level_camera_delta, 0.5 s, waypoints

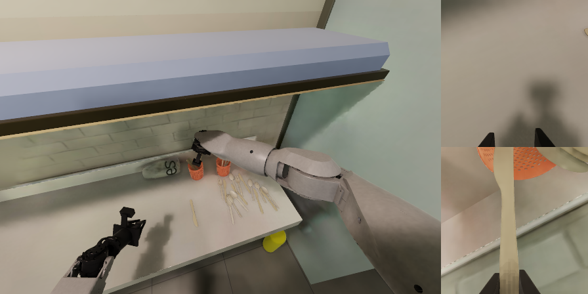R -102 627 621, -13 85 52, -95 -26 19, 12. L -337 690 251, 14 64 76, 98 0 -18, 24. Base. Camera 849, 0 70 72, 100 0 0

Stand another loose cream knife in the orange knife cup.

R497533496499501501494 L500500500500500500501 B500500500
